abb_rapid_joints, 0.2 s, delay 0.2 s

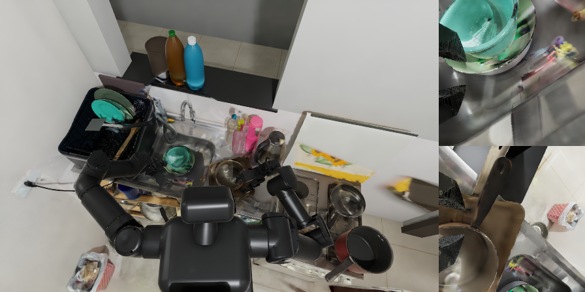R joints -2 -41 11 -126 21 12 92, 319 -156 133, -6 49 -87, 92 37 14, 36. L joints 82 133 34 -92 -9 7 -17, 495 289 -15, 36 -13 -92, -59 74 -34, 35. Camera -113 -28 1323, 49 -2 -87, -1 -100 2
T_ROB_R: MoveAbsJ [-1.7,-41.1,11.3,-126.0,21.5,12.4,92.5], vmax, fine, tool0;
T_ROB_R: g_MoveTo 36.2;
T_ROB_L: MoveAbsJ [82.3,133.1,33.9,-91.9,-8.8,6.7,-16.5], vmax, fine, tool0;
T_ROB_L: g_MoveTo 34.5;

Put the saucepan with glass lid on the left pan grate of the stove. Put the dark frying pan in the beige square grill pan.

T_ROB_R: MoveAbsJ [-3.1,-41.2,12.1,-123.6,20.5,10.3,92.9], vmax, fine, tool0;
T_ROB_R: g_MoveTo 37.1;
T_ROB_L: MoveAbsJ [83.8,134.3,34.3,-90.1,-8.3,6.6,-15.8], vmax, fine, tool0;
T_ROB_L: g_MoveTo 22.9;
